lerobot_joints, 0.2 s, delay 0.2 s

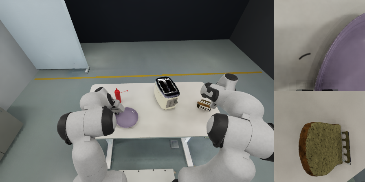R joints -14 6 -12 -121 1 136 -41, 534 -508 173, 15 -9 -99, 85 -49 17, 78. L joints 3 16 2 -126 -26 129 86, 515 253 30, -13 -35 -93, -26 -89 37, 9. Camera -83 61 961, 68 2 -74, 0 -100 -2
{"right_j1.pos": -14.4, "right_j2.pos": 5.6, "right_j3.pos": -12.0, "right_j4.pos": -121.0, "right_j5.pos": 0.8, "right_j6.pos": 136.4, "right_j7.pos": -41.2, "right_grip.pos": 100, "left_j1.pos": 2.9, "left_j2.pos": 15.9, "left_j3.pos": 2.1, "left_j4.pos": -126.2, "left_j5.pos": -26.2, "left_j6.pos": 129.0, "left_j7.pos": 85.9, "left_grip.pos": 11}

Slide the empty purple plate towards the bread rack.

{"right_j1.pos": -14.4, "right_j2.pos": 5.6, "right_j3.pos": -12.0, "right_j4.pos": -121.0, "right_j5.pos": 0.8, "right_j6.pos": 136.4, "right_j7.pos": -41.2, "right_grip.pos": 99, "left_j1.pos": -1.3, "left_j2.pos": 11.2, "left_j3.pos": -1.3, "left_j4.pos": -133.9, "left_j5.pos": -29.8, "left_j6.pos": 136.2, "left_j7.pos": 80.7, "left_grip.pos": 0}
